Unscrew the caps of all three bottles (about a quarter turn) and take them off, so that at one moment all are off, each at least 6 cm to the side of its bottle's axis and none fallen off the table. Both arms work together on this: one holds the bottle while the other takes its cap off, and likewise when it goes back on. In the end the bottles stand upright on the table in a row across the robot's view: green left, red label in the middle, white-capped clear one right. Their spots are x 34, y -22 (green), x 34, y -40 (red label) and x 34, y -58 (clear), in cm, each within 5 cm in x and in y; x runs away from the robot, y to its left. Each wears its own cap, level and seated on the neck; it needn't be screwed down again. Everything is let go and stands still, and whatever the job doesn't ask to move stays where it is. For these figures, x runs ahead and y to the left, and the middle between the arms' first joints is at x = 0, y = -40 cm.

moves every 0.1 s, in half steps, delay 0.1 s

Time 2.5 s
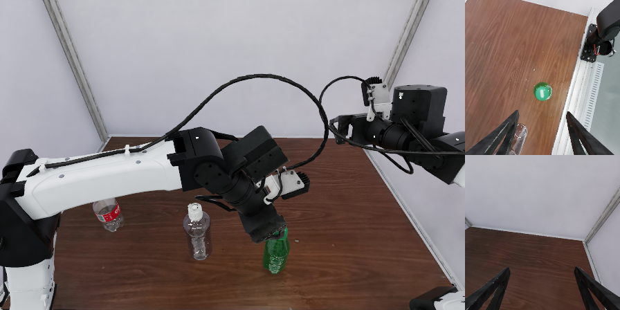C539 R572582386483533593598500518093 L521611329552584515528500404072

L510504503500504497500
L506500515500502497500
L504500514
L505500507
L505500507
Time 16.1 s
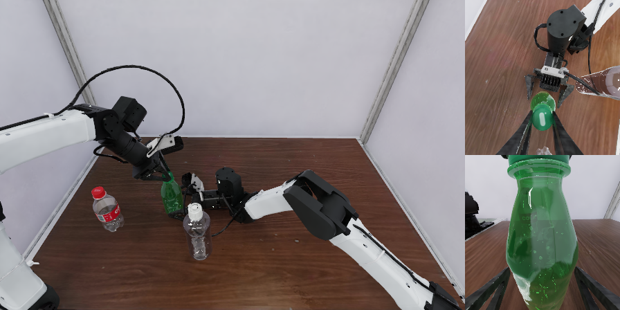C539 R451650375401510496497502600093 L455622375554583514526500404029

R502500501500498500460
R500500503500500500460
R502500501500498500460
R502500501500498500460
R500500503500498500460
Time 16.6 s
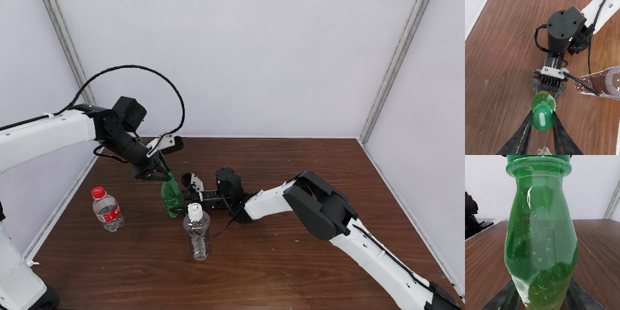C539 R451650375401510497497502600051 L455622375554583514526499404029

R500500503500500500460 L498492499500486503490
R500500503500500500460 L500484497502470504490
R500500503500500500460 L497484500503448503490
L494482501504430501490
R502500504 L493482505505412497490
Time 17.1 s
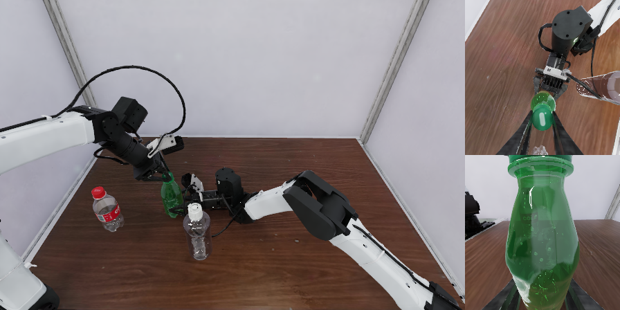C539 R451650374401509495495502600051 L455622374550584522539500408029

R502500510 L491480511505400494490
R503500515 L490478518506390492490
R503500515498506499490 L489478519506386489490
R503500518498506499490 L486478517505384494490
R504500517497506497490 L483480514503384497490
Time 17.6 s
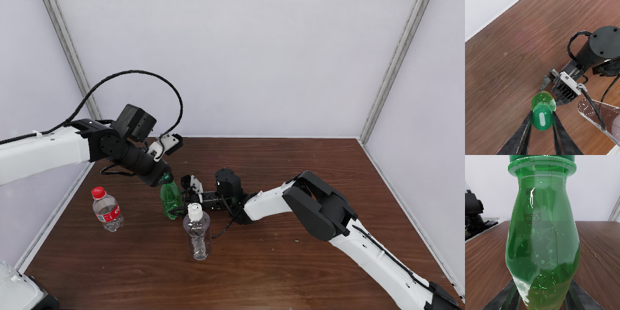C539 R451650373401509493493501600051 L455622374530585545581503441029

R504500517497506497490 L481476513505386497490
R504500517497506497490 L481474513508390496490
R504500517497506497490 L480468512513394497490
R503500515497506497490 L481462510515398494490
R503500515497506497490 L481454510517406496490
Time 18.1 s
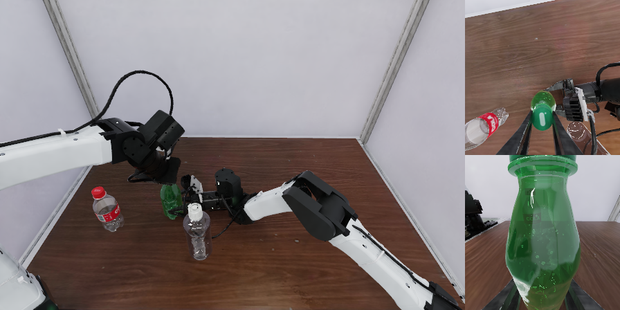C539 R451650373401509494494501600051 L454621375498585553600506495029

R503502513 L481450507517414496490
R504502511 L481446505518430497490
R504502511 L480444502517444498490
R502500510 L474446500514460502490
R504500508 L473446501513472503490
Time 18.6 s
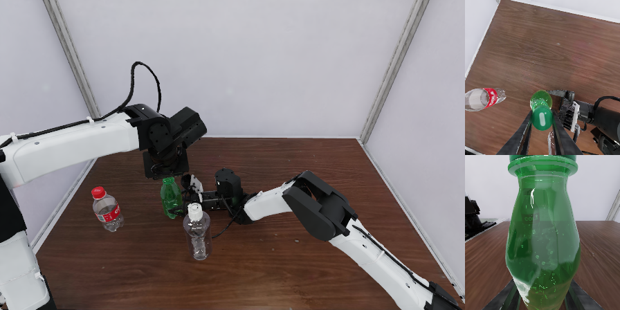C539 R451650374400509495495501600051 L455616375481584551595503532029

R504502508 L475454502507484504490
R502502510 L476462504502494504490
R502502507 L481470507
R502502507 L485478506
R504502508 L491494514504496501490
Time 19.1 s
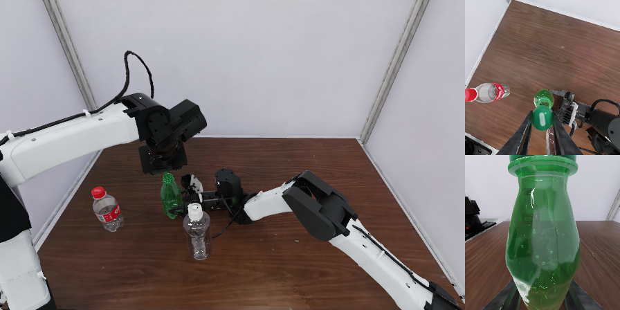C539 R451650374400509495495501600051 L453612374479584549594503535029

R502500510 L497506519508496499490
R502500510 L499504520508496499490
R504502508 L496502517507498501490
R504502508 L496496515507498501490
R504500508 L493494512507496501490
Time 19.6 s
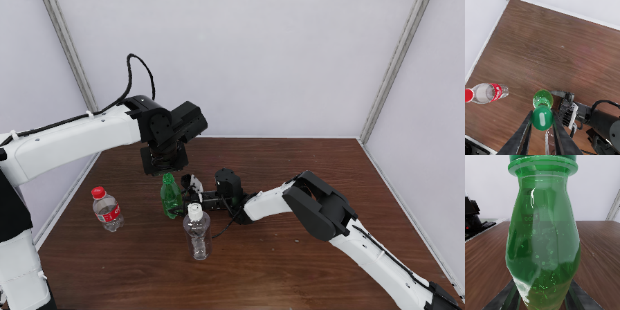C539 R451650374400509495495501600051 L454613375479584550594502535029

R504502508 L493494512507496501490
R504502508 L491494511506498502490
R504502508 L491494511506498502490
R504502508 L490494509506498502490
R504500508 L490494509506498502490
R502500507 L490494509506498502490
R502502504 L490492509506498502490
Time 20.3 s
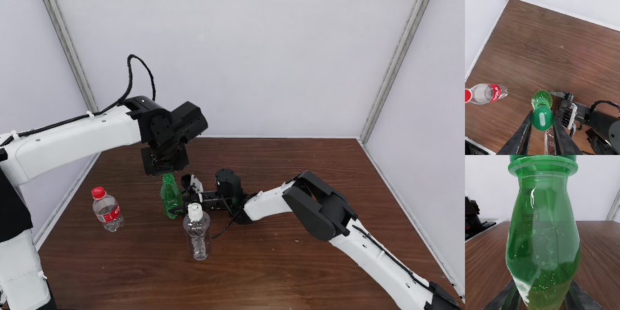C539 R451650374400509495495501600051 L454614375480584550594502535029

R502502504 L490490509506498502490
R502502504 L490490509506498502490
R502500504 L490490509506498502490
R500502503 L490490509506496502490
R502500504 L490490509506498502490
R500500503 L490490509506498502490
R500500503 L491490511506498502490
R500502503 L492490509506498502490
R502502504 L492490509506498502490
R500500503498500499540 L494480495508502499490
R500500500500500500540 L497468479511506496490
R500500500500500500539 L486470454511508496490
R498494499502498501506 L474466437512510495490
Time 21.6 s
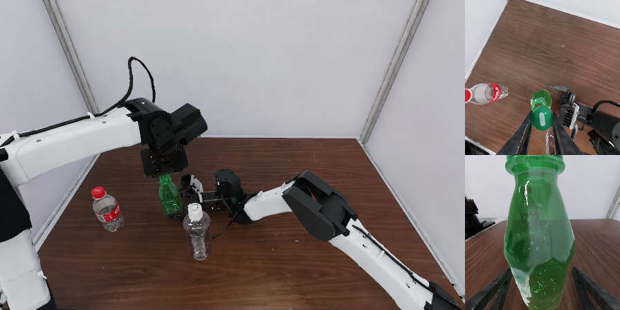C539 R451651374401510496496502600090 L453615373479584549594503535029

R515470504509494505500 L464480421512514495490
R531444510516490508500 L458500419512514495490
R552436509516492506500 L458536431511512496490
R570428506515492504500 L464560449509510495490
R579422498510492498500 L470580467509508495490
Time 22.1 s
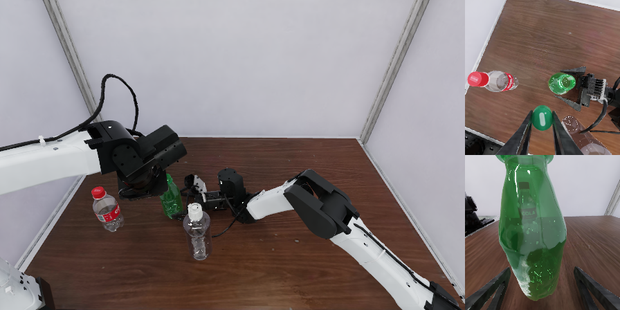C539 R457653376401514497497504600092 L444621356483584551596503527029

R577418491507490495500 L475588477511508493490
R578412484508490491500 L475586474513512490490
R583414478507492488500 L474580468515514489490
R586406481508500478500 L480570468516516487490
R587396483510506472500 L486564470516516487490
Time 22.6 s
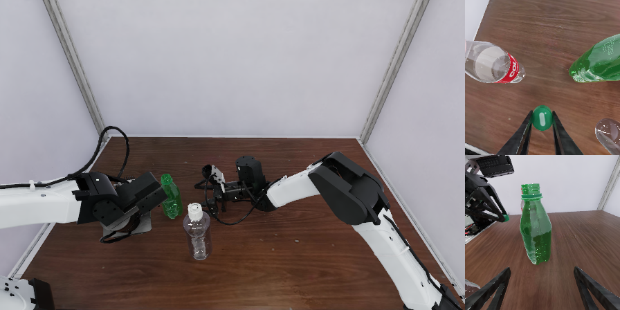C539 R472643376403523498499506600092 L433642346485585551597504522029

R573364480514508470494 L496564483510512491490
R563344480517508470494 L504566493507510495490
R554358454512506466493 L513554506507506495490
R545376433506504461500 L517548511508506496490
R542388421498508459495 L513532516509502495490
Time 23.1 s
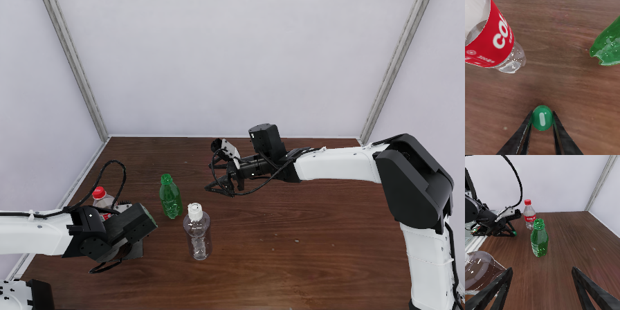C539 R484617374409540507507499600084 L430657342487585551598505517029

R539394410489514457500 L507520519511498493490
R537400396487520456494 L507506519509498495490
R539404387489526454500 L506500515508498496490
R534440378485534449494 L500500510
R528472372482540443500 L498500506
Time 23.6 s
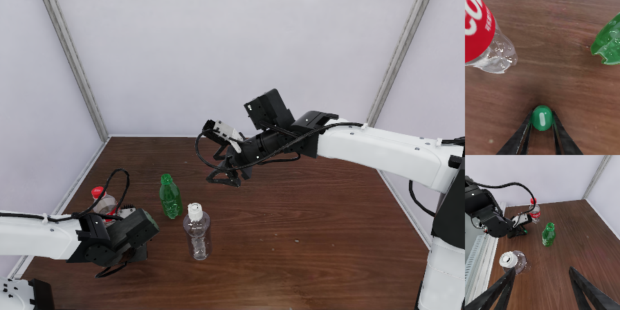C539 R486598356423562514518500598077 L431659343490584554599501517029

R523506384481542445494 L496500505
R521526403481546448500 L496500505
R497546453487540466500 L495500503
R474558494491534480500 L495500503
R480570512495522488500 L495500503
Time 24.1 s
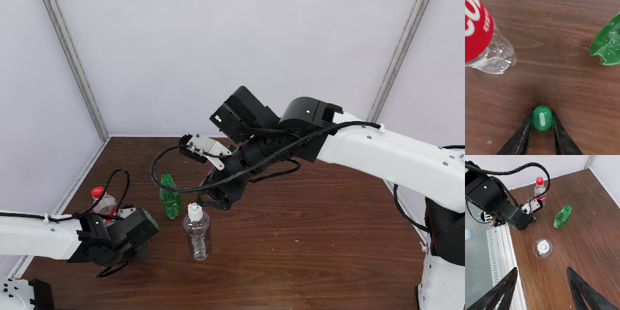C539 R485599338445581521536500593071 L432659344490584554599501517029

R487568513495514491500 L495500503
R492540504497506497500 L495500503
R492520501 L495500503
R487506500 L495500503
R486504498 L493500502
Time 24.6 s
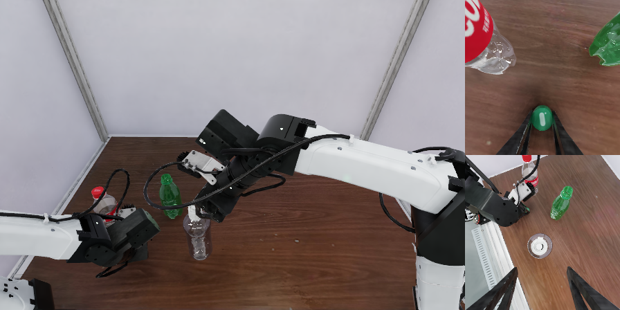C539 R485607340451584523542500591071 L432659344490583554599500517029

R488504498 L493500502
R488504498 L493500502
R488506498 L494500501
R488506498 L494500501
R488506498 L494500501
R488506498 L494500501
R490506497 L494500501
R491504498 L494500501
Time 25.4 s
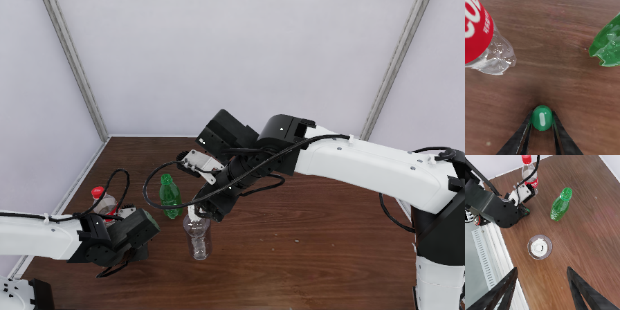C539 R484607340451584523543500590071 L432659344490583555599501517029

R493504496 L494500501
R493504496 L494500501
R493504496 L494500501
R493502496 L496500499
R493502496 L496500499
R493502496 L496500499
R493502496 L496500499
R493502496
R493502496
R493502496
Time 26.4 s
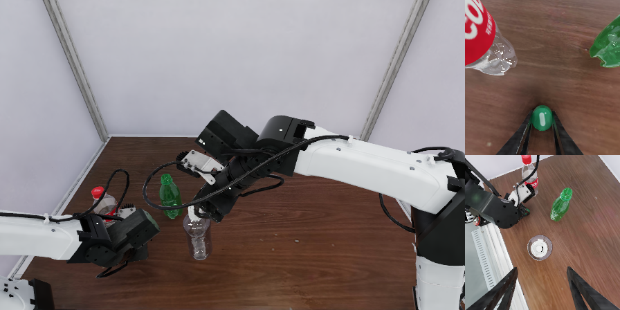C539 R484608340450583523543500590071 L431659344489583555598501517029

R495502496
R495502496
R497502495
R498502496
R498502496
R498502496
R498502496
R498502496
R498502496
R498502496
R498502496
R498502496
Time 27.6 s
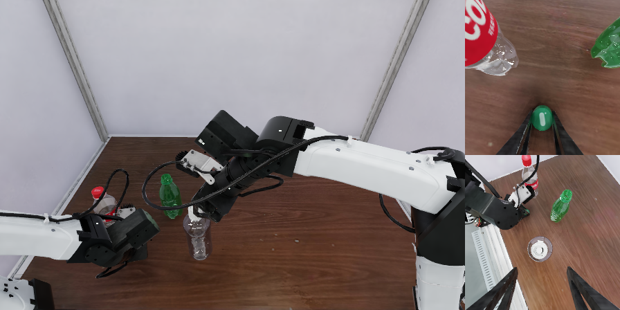C539 R483608340450583524543500590071 L431659344489583555598501518029

hold
hold
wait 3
R496508502
R492514504 L500500500
R476528506
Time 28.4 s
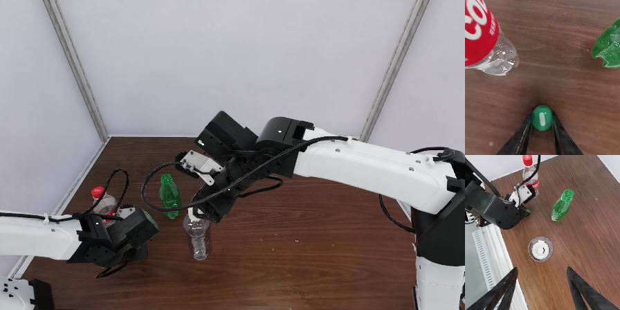C539 R483608340450583523542500591071 L431659344489583555598502518029

R464540509
R463544511500500500488
R465540510502500501488
R475522511502500504489
R482508509503500505500
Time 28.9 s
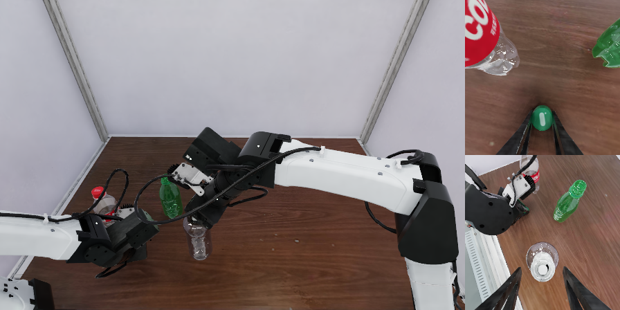C539 R478618341452585522542500591059 L430659344488583555598502518029

R489500507503500505500
R493498505
R496498505
R499496504
R500494503
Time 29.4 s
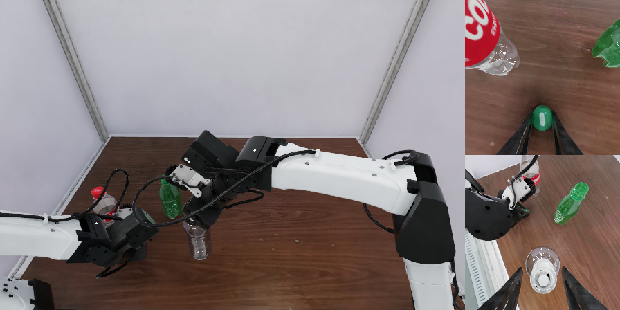C539 R476618342450583523542500591057 L430659344488583555598502518029

R500496503
R500496503
R500496503
R500496503
R500496503
R500496503
R500496503
R500496503
R500496503500500500460 L502500501500500500530
R500496503500500500460 L502500501500500500530
R502496501500500500460 L502500501500500500528
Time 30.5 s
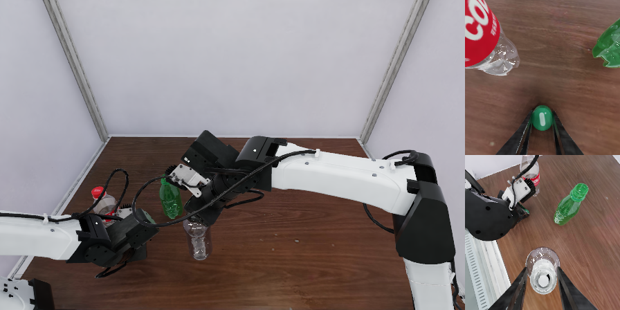C539 R476618342450583523542500591031 L430659344488583555598502518056

R502496501500500500469
R500496503500500500469
R500496503500500500469
R502496501
R500496503
R500496503
R502496501 L507472501506498499500
R502496501 L512444502510496498500
R508478499500500497490 L509422492510494498500
R514460496 L510404491512494495500
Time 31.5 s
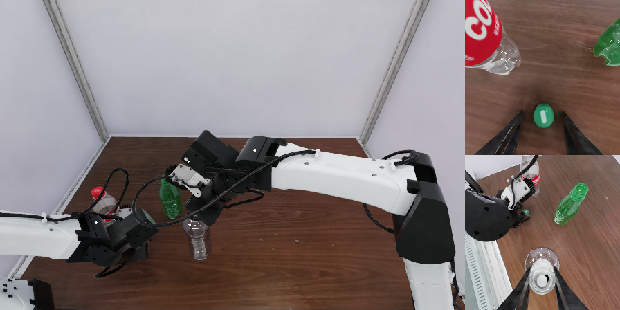C539 R476618342450583523542500591031 L431657343488583554599503517058

R515440497498502496490 L512400489514504499500
R513422497 L510404488516514506500
R539406519502520501490 L555422509525528505507
R572402539500538503490 L600434533533538501507
R602438562500556503490 L638452550532548496508
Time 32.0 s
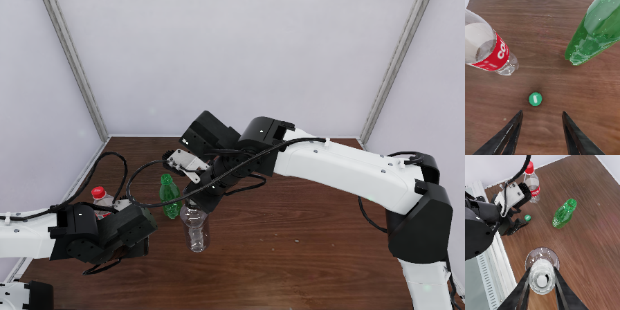C539 R477607342450583525545501589031 L438644341497580559600501504064

R618454580503568505490 L663460557532552490500
R639458592506576508490 L672456562534554484506
R644460593507578511490 L679450563538554479500
R642464592508576512490 L684444560539556475506
R643468588509576510490 L689438558540556474500
